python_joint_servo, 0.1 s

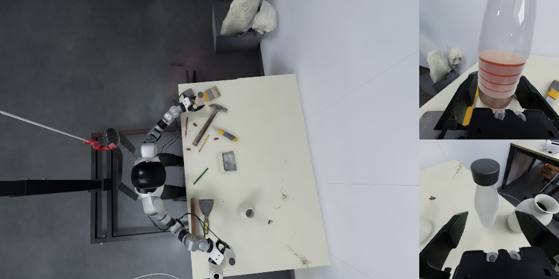R joints -42 -45 -40 2 38 77 -28, 330 -436 142, 64 -58 -51, -67 -75 0, 81. L joints -8 33 44 7 -29 10 -21, 299 425 117, 96 30 -1, 30 -96 1, 55. Camera 283 -45 1360, 3 18 -98, 99 -11 1
right.servo_j([-0.738, -0.779, -0.706, 0.043, 0.655, 1.346, -0.489])
right.gripper.move(0.081)
left.servo_j([-0.139, 0.571, 0.772, 0.126, -0.501, 0.174, -0.369])
left.gripper.move(0.055)

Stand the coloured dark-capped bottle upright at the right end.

right.servo_j([-0.731, -0.819, -0.728, -0.003, 0.691, 1.403, -0.454])
right.gripper.move(0.082)
left.servo_j([-0.144, 0.578, 0.738, 0.082, -0.518, 0.188, -0.407])
left.gripper.move(0.014)
